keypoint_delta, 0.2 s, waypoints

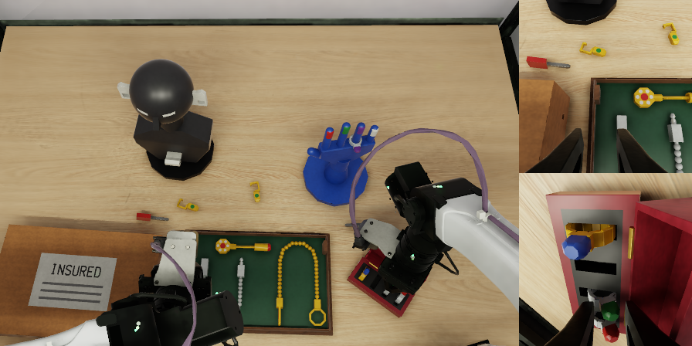R 241 831 161, -7 97 -25, 60 24 76, 22. L -115 760 171, 1 71 71, 100 1 -2, 25. Camera 871, 1 92 40, 100 -1 0

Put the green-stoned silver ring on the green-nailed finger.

R497504501498499494503501501 L500499501505502498496502498
